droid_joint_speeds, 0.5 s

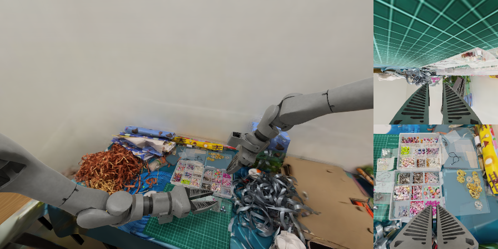R joints 63 -49 -141 -98 66 -26 30, 526 -182 48, 11 33 -94, 96 -29 1, 9. L joints -31 47 149 -106 126 40 -9, 383 -79 60, 28 -92 -29, 96 29 0, 33. Base. Camera 44 24 622, 84 -1 -54, -1 -100 0

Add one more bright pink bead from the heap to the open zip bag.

[-0.03, 0.00, 0.00, 0.02, 0.00, 0.01, -0.01, 0.92, 0.00, 0.00, 0.00, 0.00, 0.00, 0.00, 0.00, 0.75, 0.000, 0.000, 0.000]
